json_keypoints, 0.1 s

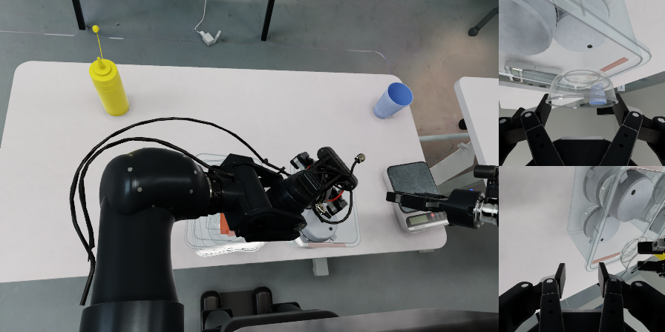R 306 -268 191, 39 53 -76, -14 85 52, 41. L 358 -115 173, 37 -60 -71, 85 53 0, 80. Camera 138 200 851, 34 -18 -92, -7 -98 17
{"right": {"points": [258.9, -330.8, 281.3, 310.1, -293.8, 174.7, 301.6, -241.8, 206.5]}, "left": {"points": [313.2, -42.7, 258.2, 400.3, -88.4, 173.2, 315.8, -141.4, 173.6]}}

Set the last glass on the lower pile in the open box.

{"right": {"points": [258.8, -331.1, 281.1, 309.9, -293.6, 174.8, 301.6, -242.6, 206.0]}, "left": {"points": [315.1, -42.6, 249.7, 398.1, -91.0, 164.9, 322.2, -138.6, 165.2]}}
